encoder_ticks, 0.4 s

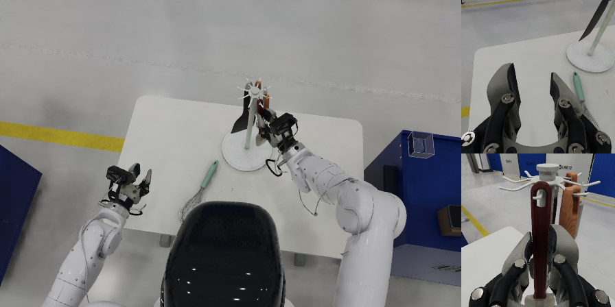R joints -149 80 105 -77 43 -11 -62, 639 -71 358, 76 64 8, 65 -76 0, 18. L joints 99 -43 -91 -115 47 -3 -5, 463 296 260, 93 -34 -17, -34 -94 0, 35. Camera 78 -8 1292, 41 3 -91, 7 -100 0
356,2957,3238,1171,2538,1922,1338,18,3179,1560,1009,742,2586,2018,1997,35

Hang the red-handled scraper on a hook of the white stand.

314,2947,3214,1277,2466,1813,1331,32,3179,1560,1009,742,2586,2018,1997,37
